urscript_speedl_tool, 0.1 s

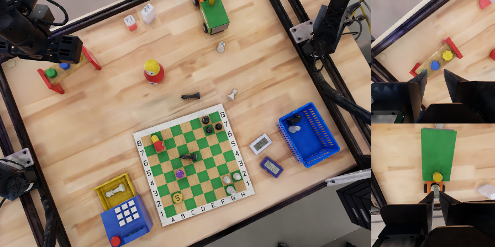R 61 613 455, 0 100 0, -93 0 -36, 10. L -334 587 233, -1 100 -1, 99 1 -12, 34. Camera 704, 0 99 11, 100 0 0

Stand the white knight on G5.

speedl(in_tool([0.011, -0.010, -0.001, 0.03, 0.03, -0.02]), a=5) # right
rq_move(255) # right
speedl(in_tool([0.000, 0.000, 0.000, 0.00, 0.00, 0.00]), a=5) # left
rq_move(148) # left
